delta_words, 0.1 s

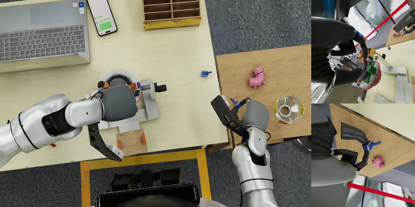R 272 1183 233, -20 89 40, 78 -10 61, 14, tips 65 100 107, 64 118 141, 46 91 76, 21 106 83, 1 113 79. L -94 976 181, -6 94 34, -95 5 -30, 28, tips 59 -108 101, 56 -136 124, 32 -104 59, 13 -114 66, -8 -116 61. Camera 1233, 0 98 20, 100 0 0

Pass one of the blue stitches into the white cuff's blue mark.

R up 2 near 1 tipaway 0 close 14t500500500m500500500 L right 0 tipaway 0 open 3t500500500i500501500
